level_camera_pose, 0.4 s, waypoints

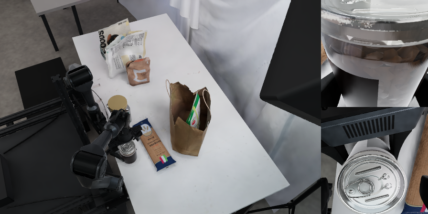R -152 1084 576, 2 100 2, 81 -2 59, 96. L -156 1179 576, 67 38 -63, -68 0 -73, 74. Camera 1217, 0 81 59, 100 0 0
R462771394502600502581498559096 L461795394567538437432500427074

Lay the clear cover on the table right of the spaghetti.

R462775393500600498581501559096 L461795394567540438431501427033
